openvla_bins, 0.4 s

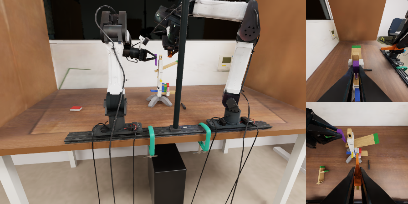R 88 -247 827, -9 42 90, 99 -5 12, 13. L 8 -262 942, 97 13 19, 13 37 -92, 11. Camera 378, 0 -93 -36

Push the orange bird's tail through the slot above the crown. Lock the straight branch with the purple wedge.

128 128 128 128 128 128 1 133 135 133 125 128 128 0
